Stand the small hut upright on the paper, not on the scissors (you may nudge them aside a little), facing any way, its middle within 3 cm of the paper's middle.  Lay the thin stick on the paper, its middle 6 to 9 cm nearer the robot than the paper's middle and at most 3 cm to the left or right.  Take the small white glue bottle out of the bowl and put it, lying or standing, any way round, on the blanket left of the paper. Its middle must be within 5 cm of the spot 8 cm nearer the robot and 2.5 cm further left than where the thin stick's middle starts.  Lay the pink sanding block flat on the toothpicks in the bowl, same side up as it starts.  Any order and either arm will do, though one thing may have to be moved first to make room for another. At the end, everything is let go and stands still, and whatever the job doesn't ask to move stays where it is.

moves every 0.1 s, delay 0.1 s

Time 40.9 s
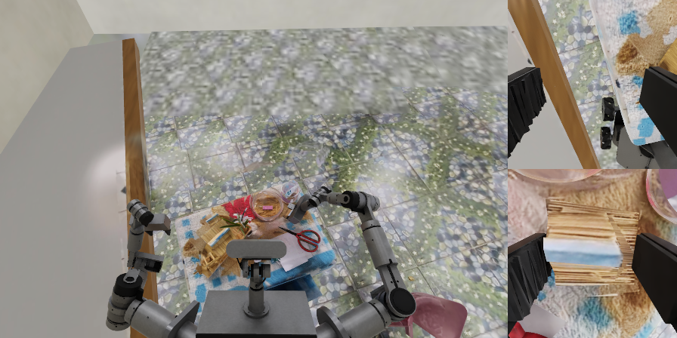C556 R546846404479595524552490585060e598720357 L387805362501600504600499502072e373790326

R501489499
R500489500
R500489500
R500489500
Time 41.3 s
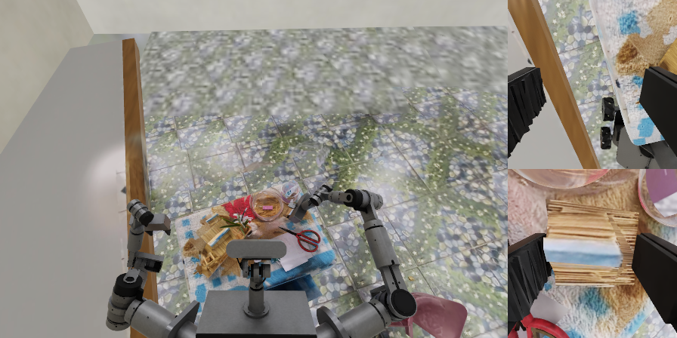C556 R547841403479595524552490585060e598716357 L387805362501600504600499502072e373790326

R500494501
hold
hold
hold
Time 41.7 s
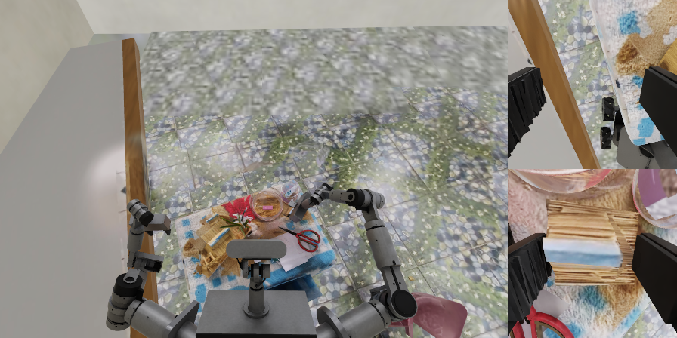C556 R547840404479595524552490585060e600715357 L387805362501600504600499502072e373790326

R501503489499495499500e505500500
R501508461497483498500e514501500
R499510433496469498500e523502499
R494504419497460499500e529503498
R489494420500458502500e530503497
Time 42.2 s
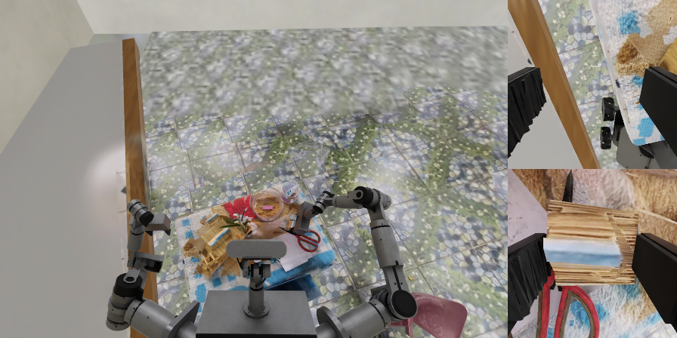C556 R546844378475596510510493599060e607716356 L387805362501600504600499502072e373790326

R486488436502464505500e526502496
R491490460502478504500e516502497
R496495487501492502500e507500499
R499499498
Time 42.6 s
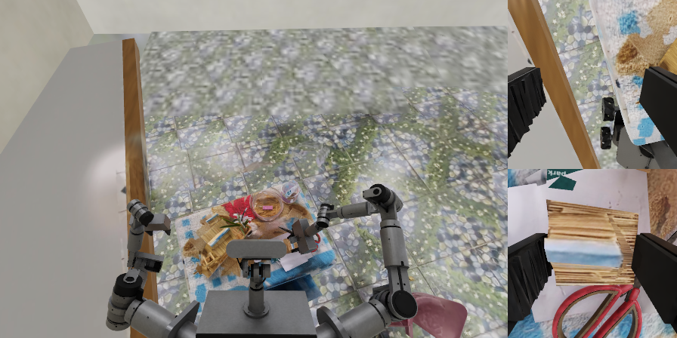C556 R542840359468595501474490596060e615716355 L387805362501600504600499502072e373790326

hold
hold
hold
R500505501
R500509501
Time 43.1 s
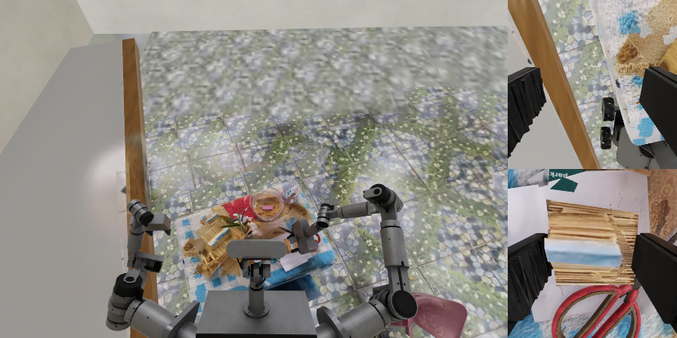C556 R542841359468595501475490596060e615718355 L387805362501600504600499502072e373790326

R500511500
R500511501
R500510501
R501510500
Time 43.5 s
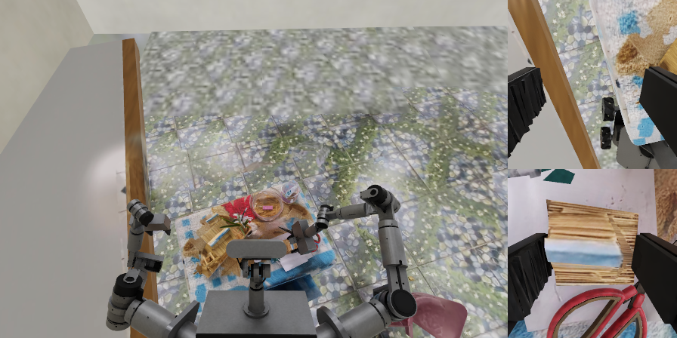C556 R543846360468595501475490596059e614721356 L387805362501600504600499502072e373790326

R500509500
R500509500
R500505500500500500514
R500501499500500500513
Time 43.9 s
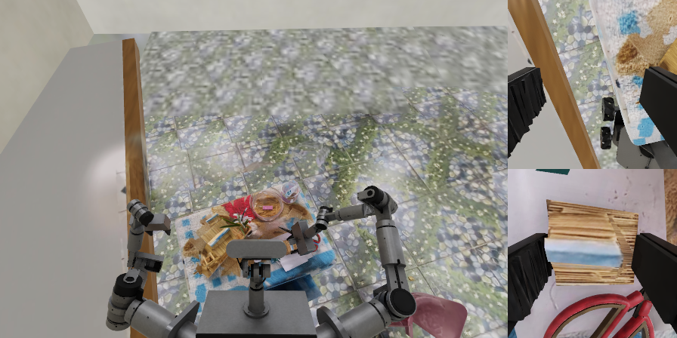C556 R543849360468595501475490596068e613723356 L387805362501600504600499502072e373790326

hold
hold
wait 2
R500495500
R500490500
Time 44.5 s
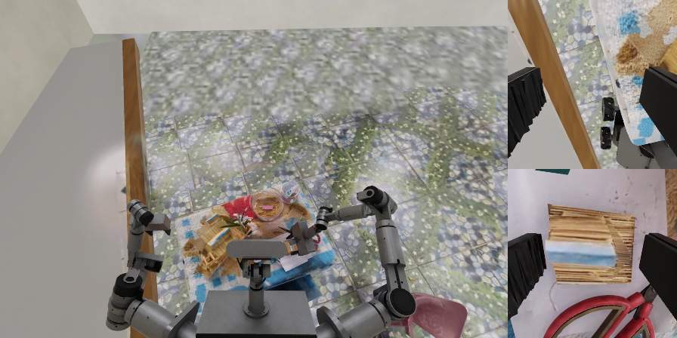C556 R542847360468595502474490596072e613722356 L387805362501600504600499502072e373790326

R500488501
R500489501
R500488501
R500488500
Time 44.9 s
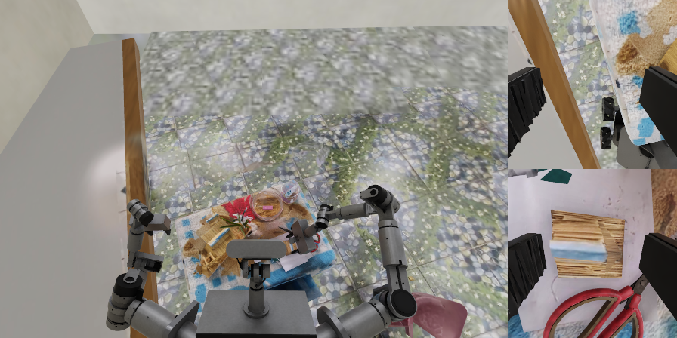C556 R542843360468595502474490596072e614719356 L387805362501600504600499502072e373790326

R499488500500500500495
R499488501500500500495
R500494501500500500491
R500499500500500500491
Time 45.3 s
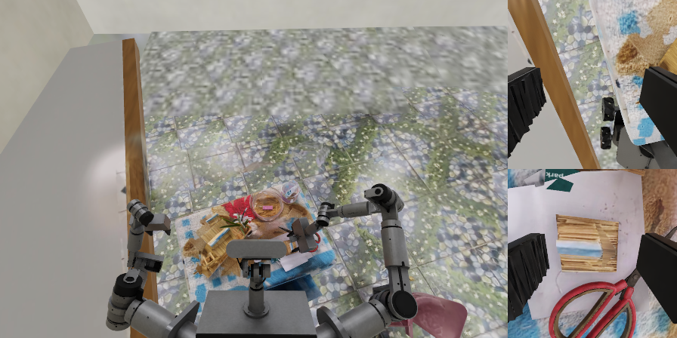C556 R542839361468595502475490596061e615716355 L387805362501600504600499502072e373790326

R500500500500500500491
R500499500500500500491
R500500500500500500491
R500500500500500500491
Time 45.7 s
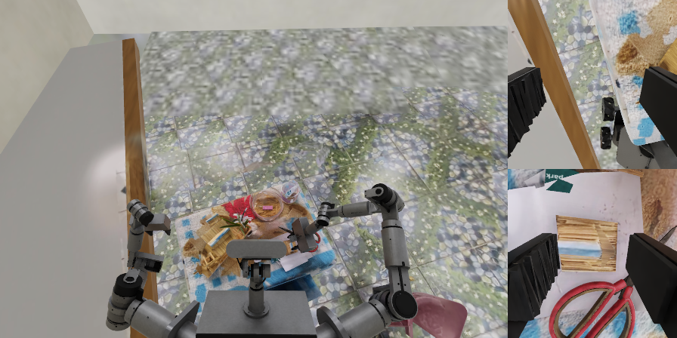C556 R542839360468595502475490596044e616716355 L387805362501600504600499502072e373790326

R500500500500500500494
hold
hold
hold
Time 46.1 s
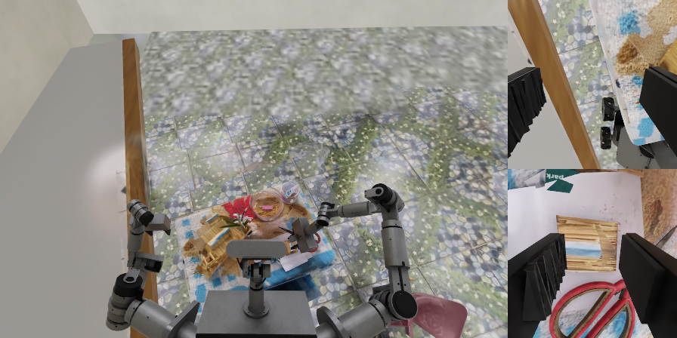C556 R542839360468595502475490596040e615716355 L387805362501600504600499502072e373790326

R497500503501499500500e498501501
R490502511503495499500e491505502
R479503520506491497500e481511504
R469503526508489495500e472517505
R460503529509487494500e465522505
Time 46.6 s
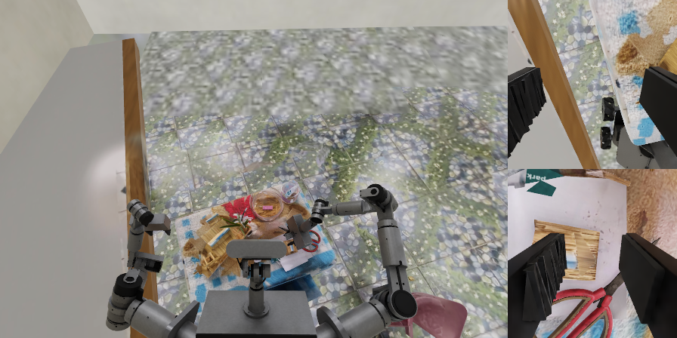C556 R534840368472596506463484591040e607721356 L387805362501600504600499502072e373790326

R455503528509487494500e460526503
R453503524507488494500e457529500
R455505517505490492500e455532496
R461507507502493492500e455532492
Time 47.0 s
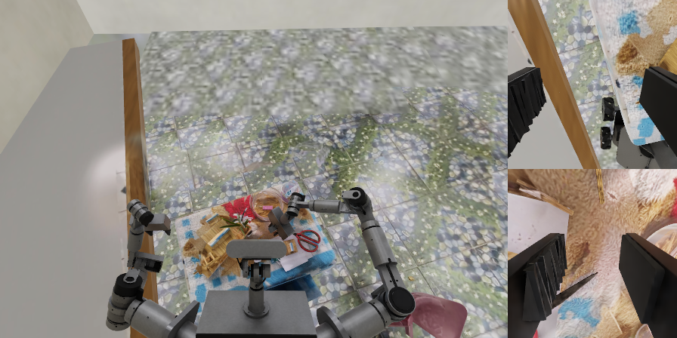C556 R516841380482598513444479581040e590732356 L387805362501600504600499502072e373790326

R469509497498494492500e458531488
R478512488495496491500e461529486
R485513481493498492500e466525485
R491512477493498493500e473520486
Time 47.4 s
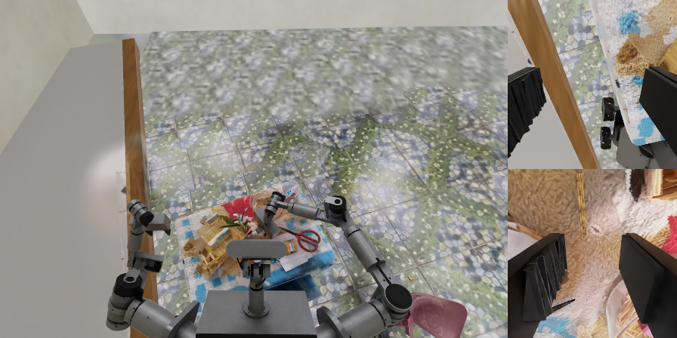C556 R506845376495600506437492577040e574744351 L387805362501600504600499502072e373790326

R495510480494499494500e480515488
R498507487496499497500e489509493
R499503495e497503498
hold
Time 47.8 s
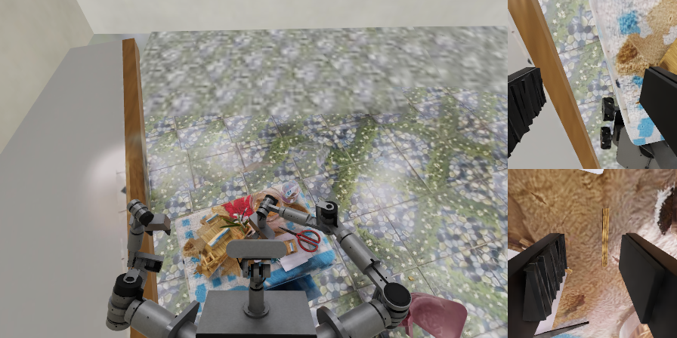C556 R505848371500600500435500576040e567749348 L387805362501600504600499502072e373790326

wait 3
R500503500
R501506500
R501506500
R501505501
